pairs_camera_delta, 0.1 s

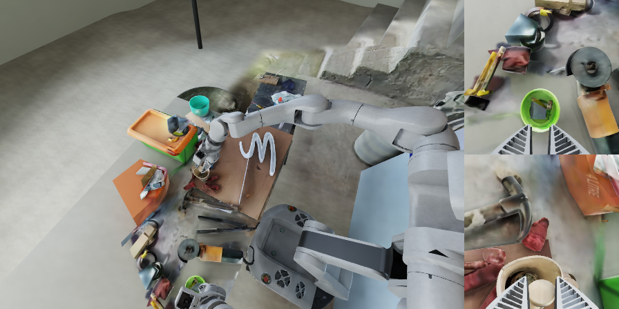R -163 72 993, -38 56 74, -76 -64 10, 27. L -107 462 640, -32 38 87, 37 -79 48, 18. Camera 1007, 0 -52 -85

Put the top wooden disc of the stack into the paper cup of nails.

R: position x=-3 y=+12 z=+5 rotation rx=-0.1 ry=-0.8 rz=-0.3 grip=-3 | L: position x=+0 y=+0 z=+0 grip=+1
